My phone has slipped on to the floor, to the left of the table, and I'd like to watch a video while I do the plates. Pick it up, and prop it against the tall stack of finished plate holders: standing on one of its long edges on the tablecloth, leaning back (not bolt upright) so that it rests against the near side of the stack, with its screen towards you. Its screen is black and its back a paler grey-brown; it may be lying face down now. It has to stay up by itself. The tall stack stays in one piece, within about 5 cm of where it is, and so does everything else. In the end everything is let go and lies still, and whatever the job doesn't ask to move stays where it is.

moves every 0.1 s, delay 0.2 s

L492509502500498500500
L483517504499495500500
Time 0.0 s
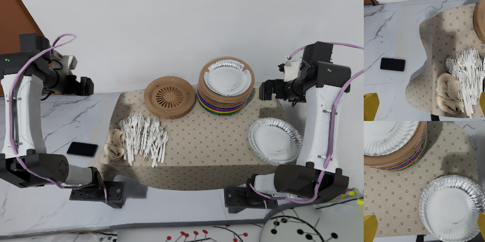C558 R585636361501587550600500498094 L408638365501588547600500499095

L475527506498493499500
L470530508499491499500
L471530510500492499500
L472530512501493499500
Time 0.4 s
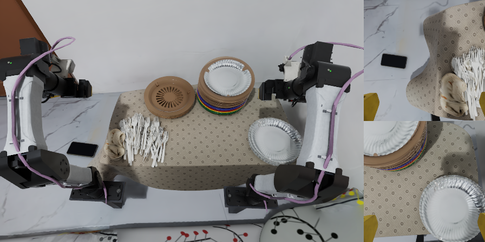C558 R585636361501587550600500498094 L403644366498590544600499505095

L472530514501493499500
L470533514501492499500
L477526513501494499500
L477526512501494499500
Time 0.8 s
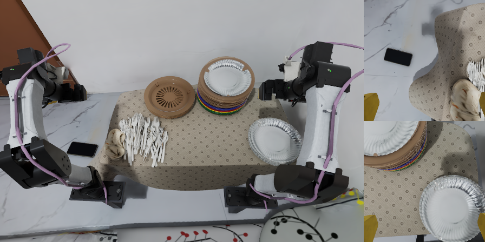C558 R585636361501587550600500498094 L394654367494591542599499515095

L476527512501493499500
L472534511500491498500
L478529509500492498500
L477529509500491499500
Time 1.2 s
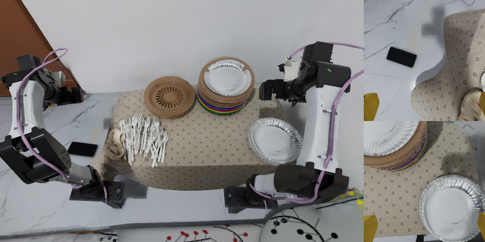C558 R585636361501587550600500498094 L386663370492591541597499523095

L476529509501490499500
L472535509500488499500
L476530507499490499500
L477531507499490499500
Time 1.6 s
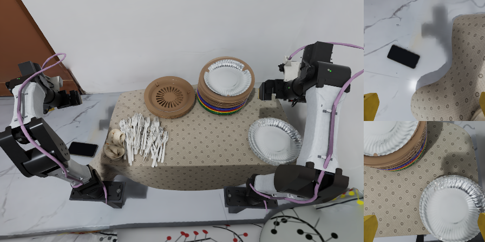C558 R585636361501587550600500498094 L380672373490591539595497531095

L475531507500489500500
L472538506499487499500
L477533504498489499500
L478533505499489500500
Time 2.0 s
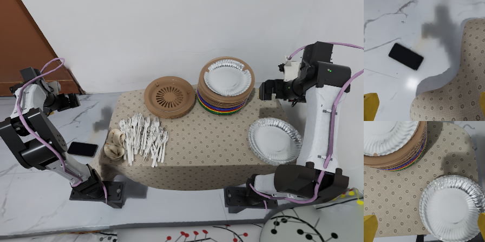C558 R585636361501587550600500498094 L373682375487592537592497539095

L478533505499488500500
L475539505499487499500
L478534502498488499500
L479535501498488499500
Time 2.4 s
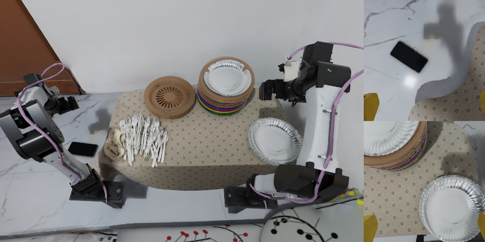C558 R585636361501587550600500498094 L367692378485593534588497548095

L480536502498487500500
L478542502498486499500
L482536500498488499500
L482536499498487499500
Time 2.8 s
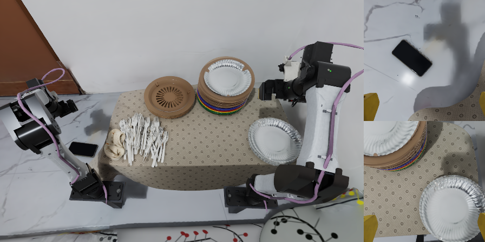C558 R585636361501587550600500498094 L361703379482594530582497557095

L481536501498486500500
L480543501498485500500
L483536500498487500500
L482533502499486500500
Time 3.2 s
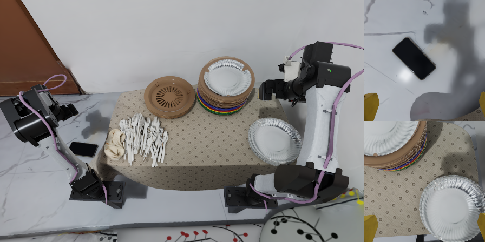C558 R585636361501587550600500498094 L357715380481595526575497566095

L480532504499485501500
L479539505499484501500
L484535500498486500500
L487536498498486500500
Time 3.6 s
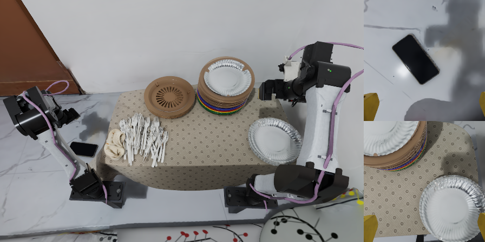C558 R585636361501587550600500498094 L353726381479595521567498574095

L486536499498485500500
L485542501498483500500
L488536498497486500500
L492538495497485500500
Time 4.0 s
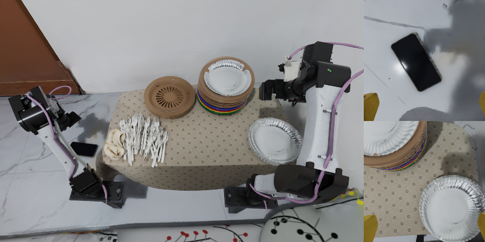C558 R585636361501587550600500498094 L350738382478596517558499582095

L493539495497485500500
L493545497497483500500
L496539495496486499500
L498539494496486499500
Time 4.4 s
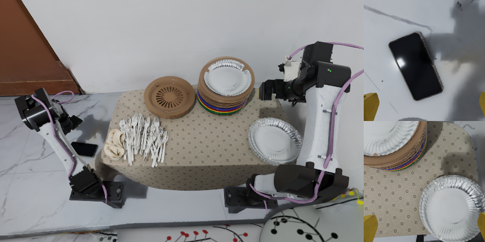C558 R585636361501587550600500498094 L348750383477596512546500589095

L498539494496485500500
L499542495496485500500
L501540491495486499500
L503535490495488499500
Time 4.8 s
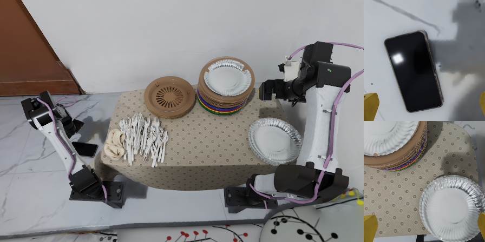C558 R585636361501587550600500498094 L346762383476597508534501594095

L503528492495489499500
L503524492495491499500
L504522491495492499500
L505521488495493498500
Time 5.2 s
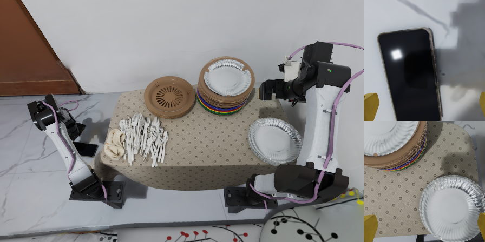C558 R585636361501587550600500498094 L345771383476597505524501597095

L506520487494494498500
L506519487494495498500
L506518487494495498500
L507518487494496498500
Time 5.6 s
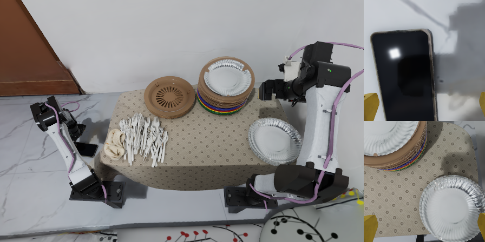C558 R585636361501587550600500498094 L345775384476597504519501598095

L507516486493496498500
L508513486493497498500
L508511486494498498500
L508510486494499498500
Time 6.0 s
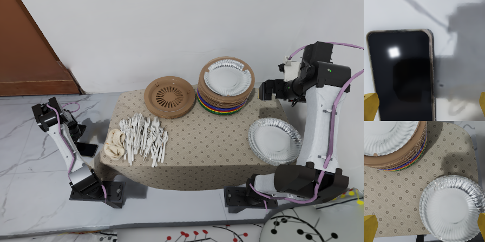C558 R585636361501587550600500498094 L345777385476597503516501599095

L507510486494499498500
L507510486494499498500
L507508487494499498500
L505505491496499499500
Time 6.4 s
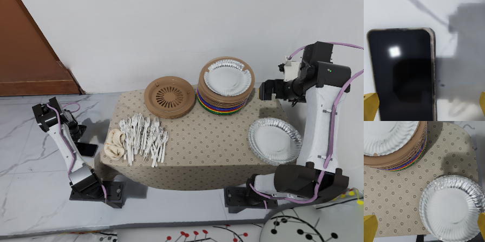C558 R585636361501587550600500498094 L345778384476597502515502599095

L502501496
hold
hold
hold
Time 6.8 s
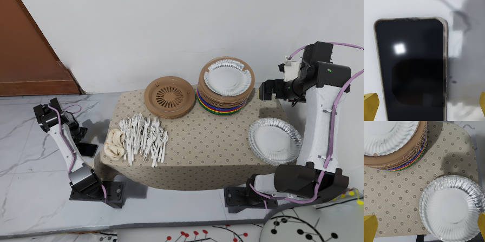C558 R585636361501587550600500498094 L347780381477597497514506599095

L495502500502499501500
L491505498504499502500
L491507499503499502500
L494509499503499502500
L498511495501500500500
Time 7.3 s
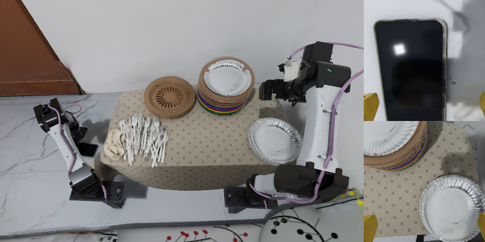C558 R585636361501587550600500498094 L346780381476597498514505599095

L500511494
L500511493500500499500
L501511492499500499500
L502511491
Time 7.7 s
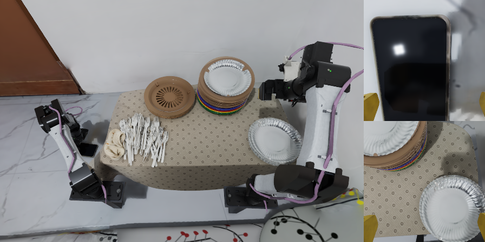C558 R585636361501587550600500498094 L347783380476597498514506599095

L501510492499500499500
L501509493
L501508493499500499500
L501508493
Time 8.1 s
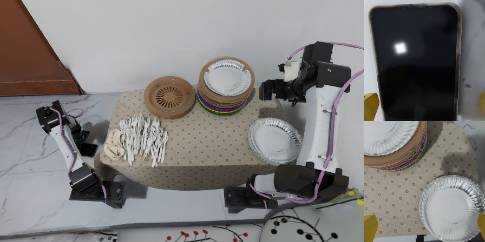C558 R585636361501587550600500498094 L348786378478597496514507599095

L501508493
L501508493499500499500
L501508493
L501508492
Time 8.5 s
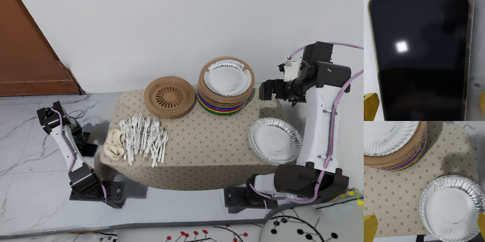C558 R585636361501587550600500498094 L349788377478598495514508599095

L501507493499500499500
L499506495502500500500
L499505496505500500500
L498505497508500500500
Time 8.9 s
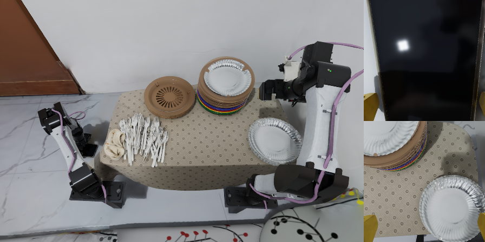C558 R585636361501587550600500498094 L350790375479598494514509599095

L499504498509500499500
L498503498507500499500
L498502498505500499500
L498502498503501499500
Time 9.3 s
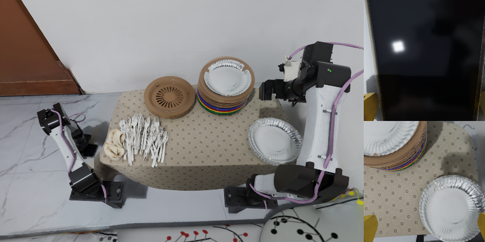C558 R585636361501587550600500498094 L350791375479598499513504599095

L499502497
L500502497
L500501497
L500501498
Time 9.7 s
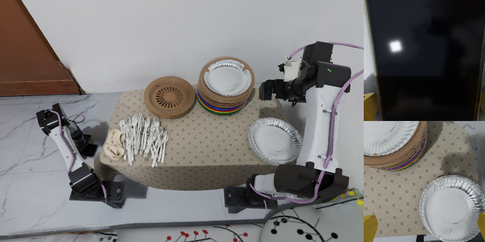C558 R585636361501587550600500498094 L350791375479598501513502599095

L501501498
L501501498501500499472
L501501498501500499472
L501501498501500499481
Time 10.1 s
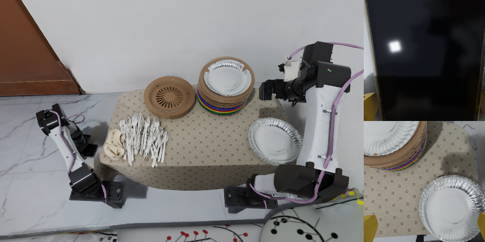C558 R585636361501587550600500498094 L350791375479598501513501599091

L501501498501500499481
L501501497501500499481
L499497500501500500490
L496493504502500500490
L492486509504500502490
L487478515505500503490
L487464515505500503490
L486449516505500503490
L485447518506500503490
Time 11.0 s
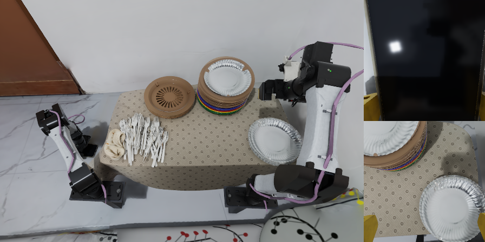C558 R585636361501587550600500498094 L350791374479598502513501599087

L482441522509501504490
L483440521510501504490
L488438516510502503490
L488450516508502503490
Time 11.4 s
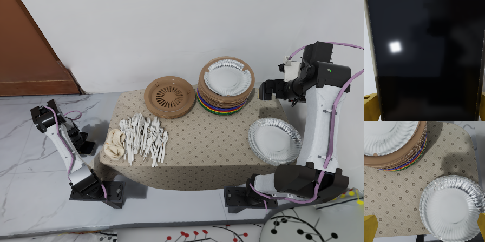C558 R585636361501587550600500498094 L349780375479598503513500599087

L488449517509502503490
L490447515510503503490
L492440513511503502490
L488446516511502503490
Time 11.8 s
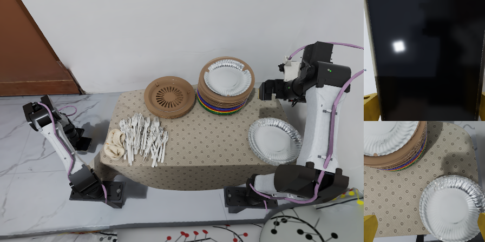C558 R585636361501587550600500498094 L349769375479598507514496599087

L486444519512502504490
L489443517512503504490
L493439513512503503490
L491447514511503503490
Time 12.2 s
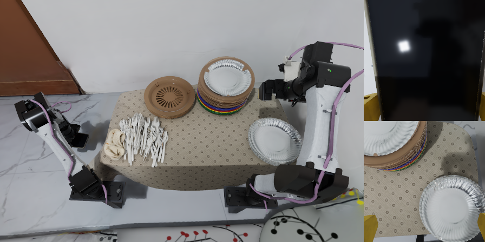C558 R585636361501587550600500498094 L348757376479597513515490598087

L491445515512503503490
L493444514512503503490
L498439511512504502490
L496446512511503503490
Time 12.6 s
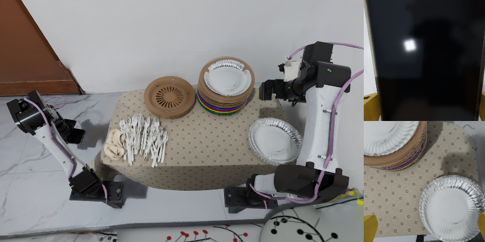C558 R585636361501587550600500498094 L348745376479596519516484597087

L497444514512504503490
L500444512513504503490
L504440509513504502490
L501447510512503503490
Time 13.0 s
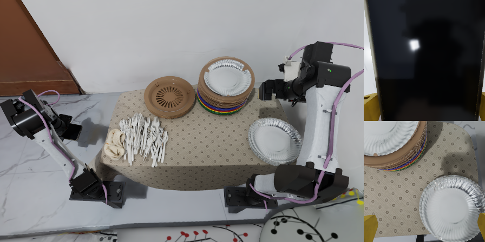C558 R585636361501587550600500498094 L349733377480594526518478596087

L502445512513503503490
L506445511514504503490
L512441509514504502490
L508447511513504503490
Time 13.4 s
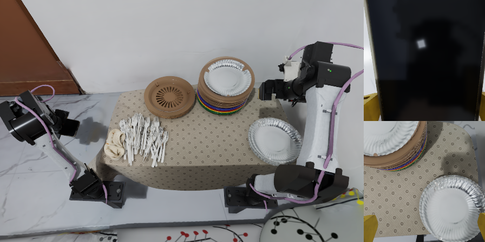C558 R585636361501587550600500498094 L351721377480592532520471594087

R498501500500501502491 L510446512514504504490
R497502501499503504491 L515448511515504503490
R495503501499504506494 L522445510516504502490
R495504501499504506500 L515450511515504503490
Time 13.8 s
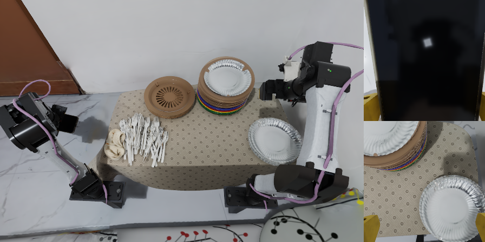C558 R585636361501587550600500498088 L354710376480590539522465591087

R493506501498505508490 L518449514516504503490
R491508501497507511491 L523451513516504503490
R489509502496508513495 L529448511517504502490
R490509502496507511500 L523453512516504502490
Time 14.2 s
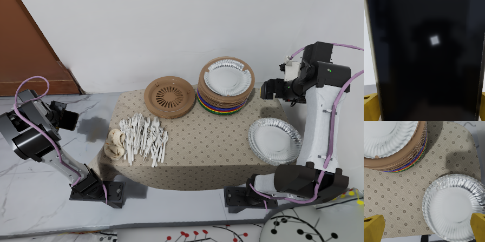C558 R585636361500587550600504493078 L360700375481586547523458588087

R489510502496507512490 L524453513517504503490
R487510501495508514491 L527455512517504503490
R486511501495509515495 L534453510517504502490
R488509501495508513500 L526455512517504503490
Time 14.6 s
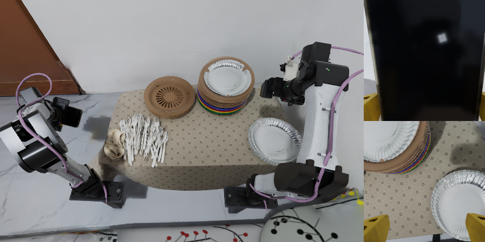C558 R583638362495587549598513486069 L368692375482582554525451583087

R487510500494508513490 L526455512517503503490
R486509500494508514491 L530459510517503502490
R485511499493509515495 L536457509518503502490
R487510498494508513500 L528460510517503503490
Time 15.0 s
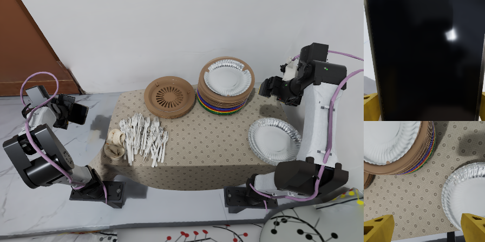C558 R581639363490588547595523478060 L378684375484577561528444578087

R486510498493508513490 L527460510517502503490
R486509498493509514490 L529462509517501503490
R485510499492509515495 L535461508518501503490
R487510498493507513500 L527461509517501503490
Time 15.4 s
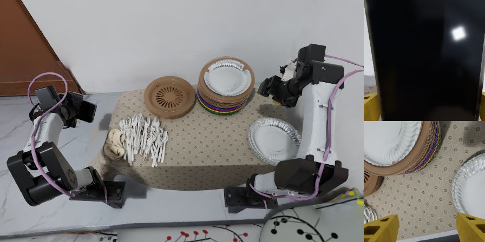C558 R578641363485588546590532469051 L389679375488572568530437572087

R487510498492508513491 L525460509518499503490
R486509497492508514491 L527462508518499503490
R485509497491509515495 L534462507519499503490
R487509497492507512500 L527462509519499502490
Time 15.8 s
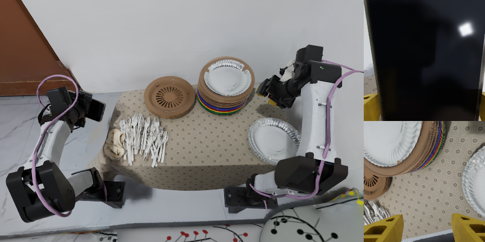C558 R576642363479587544583540461042 L401675374490568573533433567087

R487509497491508512500 L524461510520498501490
R486509496490509513500 L525461510520497501490
R485510496489510514500 L533460509522497501490
R487509496491508512500 L527460510521498500490
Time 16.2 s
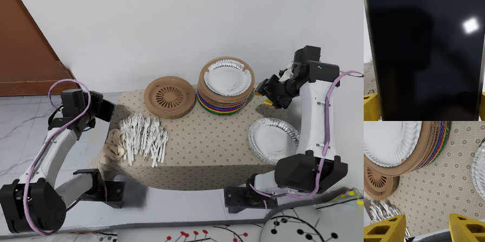C558 R574643364474587542575546452040 L413672373492563577536430561087

R487509495490508513500 L525460510522496499490
R487508495490508513500 L525460510522495499490
R486509496489509514500 L534460509523496498490
R488508495490507512500 L527461509521496497490
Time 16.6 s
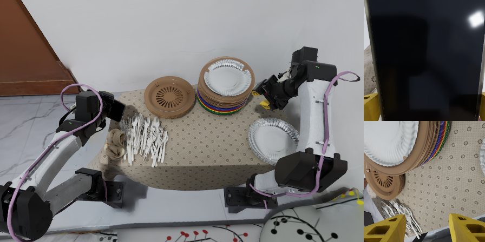C558 R571644364469586540566550444040 L424670372493558581540427555087

R487508495489508512500 L524461509521494496490
R486507495489508513500 L527463509521494495490
R485508494488509514500 L535464508521495495490
R487508494489507512500 L529465508520496494490
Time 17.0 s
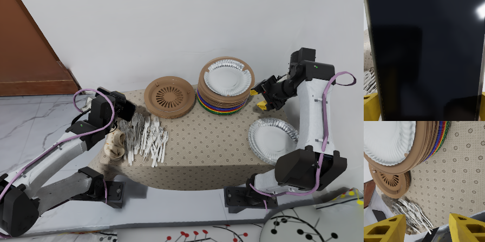C558 R569645364464585538556552436040 L436668372494551586543424548087

R487507494489508512500 L527464508520495493490
R487507495488508512500 L529462507520494492490
R486508494487509513500 L536463506521495492490
R488507495488507511500 L531463506519496491490
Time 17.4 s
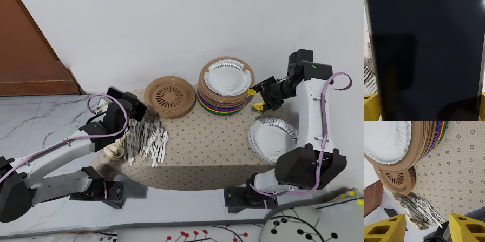C558 R567646364459584536545553428040 L447667371496544590546421541087

R487507494488507512500 L530459508520495489490
R487506494488508512500 L533457508520495488490
R486506493487509513500 L541458507520496488490
R488506494488507511500 L535459505518497488490
